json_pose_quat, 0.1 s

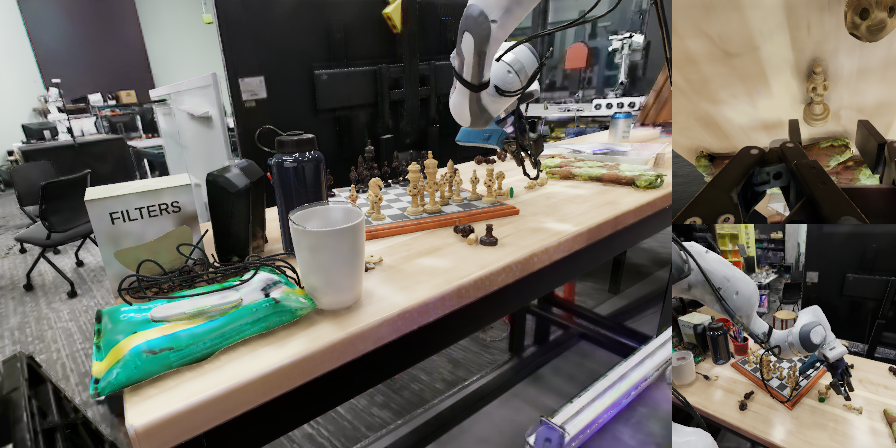R 481 -304 69, -11 -56 -82, 98 -19 0, 46. Camera -68 576 266, 82 -47 -32, -52 -85 -8
{"arm": {"position": [0.481, -0.304, 0.069], "rotation": [0.190, 0.734, 0.608, -0.233], "gripper": 0.046}}

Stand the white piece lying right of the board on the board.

{"arm": {"position": [0.478, -0.314, 0.038], "rotation": [0.196, 0.732, 0.610, -0.234], "gripper": 0.045}}
